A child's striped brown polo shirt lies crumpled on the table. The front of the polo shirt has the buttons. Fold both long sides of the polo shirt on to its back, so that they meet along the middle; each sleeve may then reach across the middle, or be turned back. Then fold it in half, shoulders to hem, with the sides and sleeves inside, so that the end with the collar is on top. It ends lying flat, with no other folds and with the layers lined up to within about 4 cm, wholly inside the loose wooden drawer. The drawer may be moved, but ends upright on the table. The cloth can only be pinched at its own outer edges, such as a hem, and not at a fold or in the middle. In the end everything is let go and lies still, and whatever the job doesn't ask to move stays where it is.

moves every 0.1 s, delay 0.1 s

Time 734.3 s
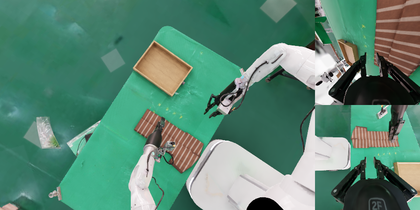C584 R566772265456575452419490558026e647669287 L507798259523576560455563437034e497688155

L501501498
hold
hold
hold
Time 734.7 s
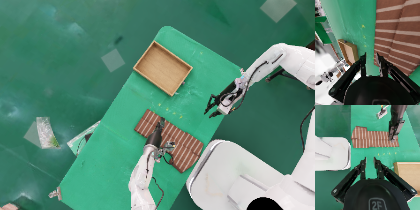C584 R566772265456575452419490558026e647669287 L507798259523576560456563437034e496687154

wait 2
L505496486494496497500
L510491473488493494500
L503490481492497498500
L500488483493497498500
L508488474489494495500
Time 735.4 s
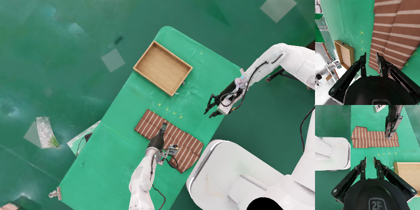C584 R566772265456575452419490558026e647669287 L511796250524582552465557426034e492678155

L505491481492496497500
L504490482492496497494e495484501
L510489473488493494494e496483502
L507491481492497496500
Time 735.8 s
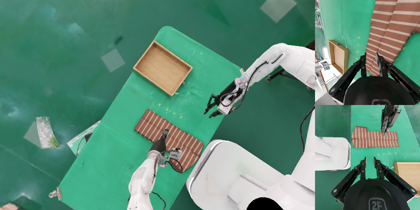C584 R566772265456575452419490558026e647669287 L515793240527587541477548415032e489670156

L506493481492496496500
L511493474489491494500
L514494471487490494500
L514497472488489495500
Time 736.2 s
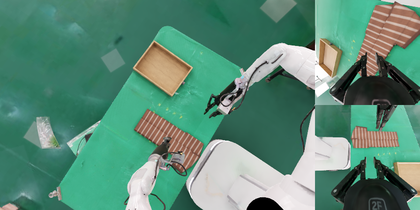C584 R566772265456575452419490558026e647669287 L518790230530590531489535407029e488665157

L515502473489488496500
L515504474489488496500e500499500
L515505475489488496500e500503499
L516506474489488496500
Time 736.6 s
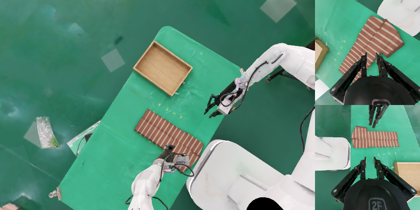C584 R566772265456575452419490558026e647669287 L524791219531593521510519402029e488661158

L516507472489487496500
L516506473489487496500
L516505474489487496500
L516505474489487495500e500509496
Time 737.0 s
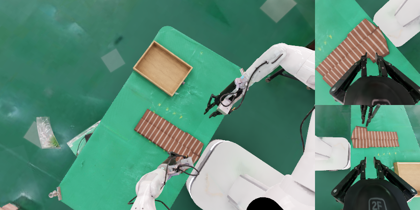C584 R566772265456575452419490558026e647669287 L530794207534593512530501405029e488662158

L515505476490488496500e500512494
L512505479491490496500
L511504483493493497500
L506502491496495498500
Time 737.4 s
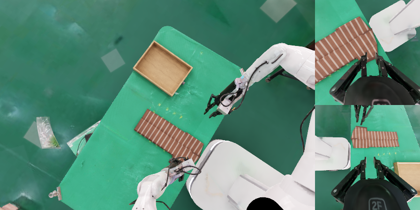C584 R566772265456575452419490558026e647669287 L536796197537593505544487411029e488665157

L506502492497496499500
L505502492497495499500
L505502492497496499500e500509493
L504501494497497499500e500510493
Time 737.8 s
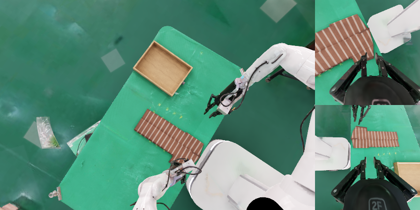C584 R566772265456575452419490558026e647669287 L538797194539592503550481415029e488666156

L506501493497497498500
L504502494497496498500
L504502494497496499500
L504501496498497499500
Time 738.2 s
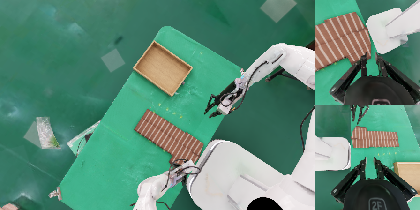C584 R566772265456575452419490558026e647669287 L539797191540591500554477419029e488668154

L502500498
hold
hold
hold
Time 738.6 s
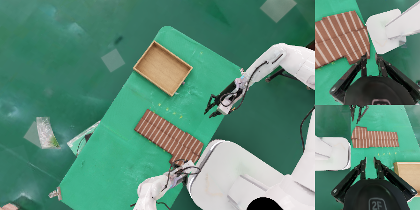C584 R566772265456575452419490558026e647669287 L540798190541591500555475420029e488669154

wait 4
L502509500
L502516500
L503517500
L503513500
L503511499
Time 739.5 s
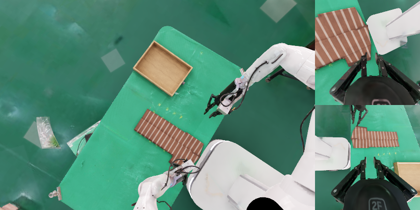C584 R566772265456575452419490558026e647669287 L540803190541591500555475420029e490673154

L502509499e503512496
L501508499e503512495
L502508498
L502508497
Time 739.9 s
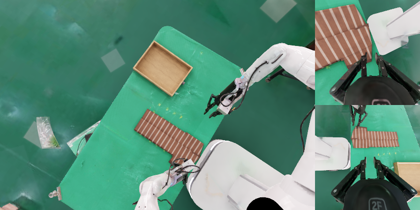C584 R566772265456575452419490558026e647669287 L541806190541591500555475420029e491677154

L501508498
L500505500
L501502501500500500471
L501501502501501500471
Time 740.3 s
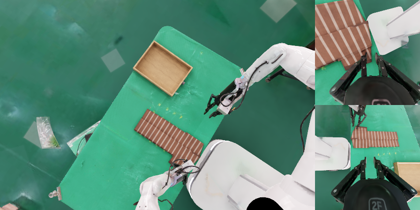C584 R566772265456575452419490558026e647669287 L541809189541591500555475420024e492679153

L501500501501501500482
L500500501500500500489
L499500501500500500489
L500500501500500500489
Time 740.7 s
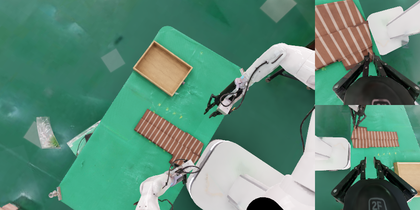C584 R566772265456575452419490558026e647669287 L541809189541591500555475420012e492679153

hold
hold
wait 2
L488481507503505502490
L476462514505510505490
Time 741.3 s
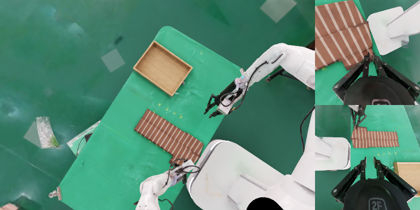C584 R566772265456575452419490558026e647669287 L541807189541591500553476419012e491677154

L465452521507512506490
L465452521507512506490
L466452519506511506490
L467452519506512506490e495471498
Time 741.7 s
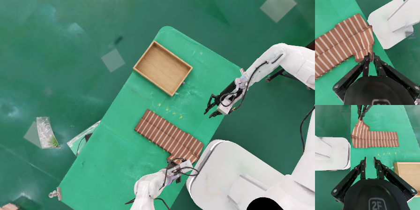C584 R566772265456575452419490558026e647669287 L530790196535594501540487409012e487664155

L467452520506511505490e496474497
L468453518506511505490
L468453517506512506490
L469454517506513507490
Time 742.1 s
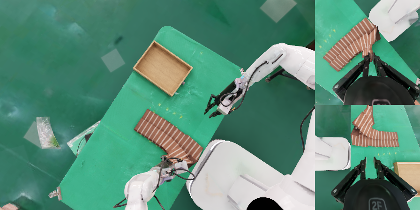C584 R566772265456575452419490558026e647669287 L517770204528596504524497403012e486652155

L471457515506513507490
L473458514506514508490e501475498
L475460512506515509490
L475462511506516509490
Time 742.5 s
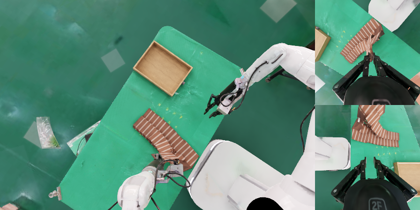C584 R566772265456575452419490558026e647669287 L507753210520598507503507400012e486640155

L475463510506516509490
L475462510506516509490
L475462510506516509490
L474462510506515509490
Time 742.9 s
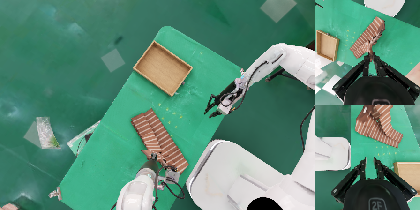C584 R566772265456575452419490558026e647669287 L498738214510599512477514404012e488631153

L474461510506515509490e506472488
L475461510506515509490e507471487
L473461510506514509490
L472461509506514509490
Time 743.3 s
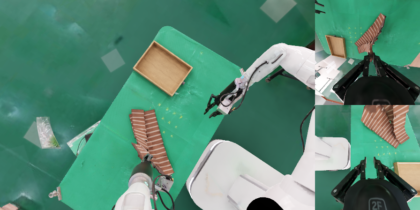C584 R566772265456575452419490558026e647669287 L488723218501598518453517413012e490621150

L469461504505514510490
L466460502503514511490
L461459498502514512490e512475491
L459458497501513513490e513474491
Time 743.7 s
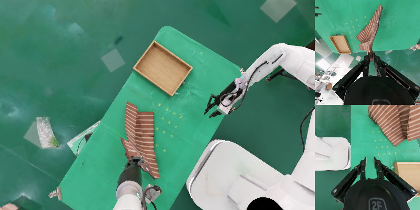C584 R566772265456575452419490558026e647669287 L476708219492597524432512428012e492615146

L457457497501512514490
L457458495500513514490
L457458494500513513490
L458458495501512513490
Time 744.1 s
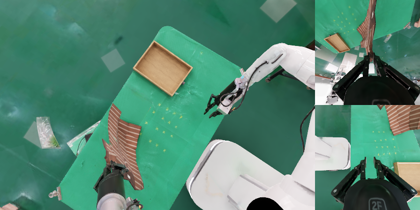C584 R566772265456575452419490558026e647669287 L459691217478594527417497444012e496607143

L457462494501511512490
L455465492501509512490
L458475491501504510490e504493490
L463482492502501509490e502495489
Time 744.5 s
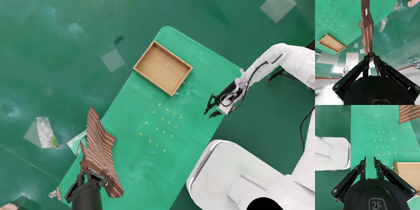C584 R566772265456575452419490558026e647669287 L442677214467589532411482458012e498604140

L465486492502501508490
L478491494501501505490
L477495493501498505490
L470495491501498506490
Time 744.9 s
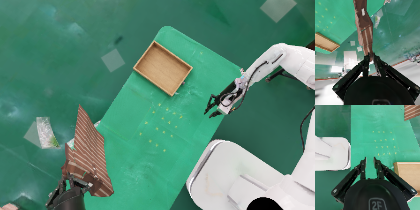C584 R566772265456575452419490558026e647669287 L430673212459585533413474459012e498604137

L463494488501498507490
L474496492501498505490
L475496492501498505490
L469495491501498506490
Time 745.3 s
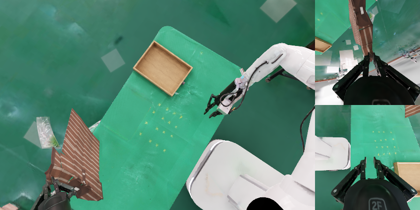C584 R566772265456575452419490558026e647669287 L419671209451581533416467457012e496605134

L465495488501498507490
L476496492501499505490
L480497493501499504490
L481497494501499504490
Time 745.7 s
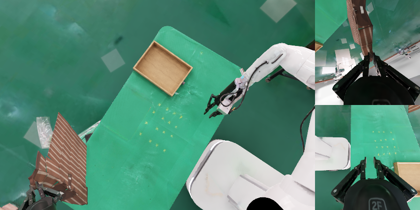C584 R566772265456575452419490558026e647669287 L408669205444576533420461455012e495607132

L482498493500499504490
L485498495500499503490
L487498496
L489498496501499502490
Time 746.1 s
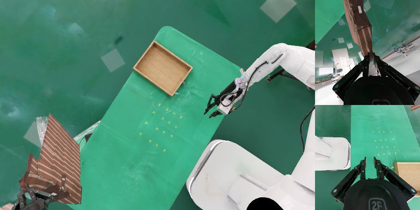C584 R566772265456575452419490558026e647669287 L402668203441574533422458454012e494609130

L492498498e495508498
L492499498500500502490e495508499
L492501496
L493500497500499501490
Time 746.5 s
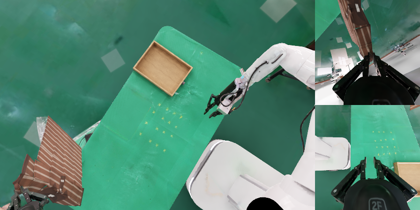C584 R566772265456575452419490558026e647669287 L399667202439572533423456453012e493611130

L494498499
L497499500
hold
hold
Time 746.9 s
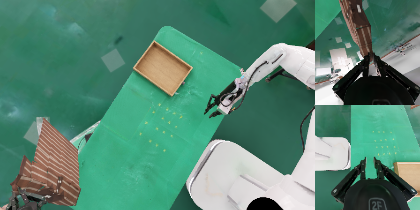C584 R566772265456575452419490558026e647669287 L397667202438572532424456453012e493611130

hold
hold
hold
hold
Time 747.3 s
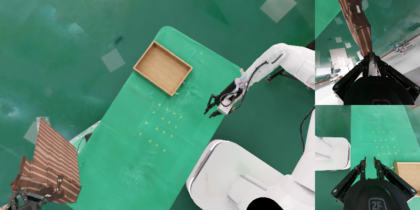C584 R566772265456575452419490558026e647669287 L397667202438572532424456453012e493611130

hold
hold
hold
hold
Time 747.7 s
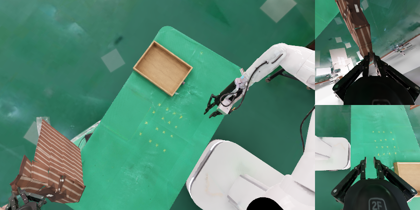C584 R566772265456575452419490558026e647669287 L397667202438571532424455453012e493611130

hold
hold
hold
hold
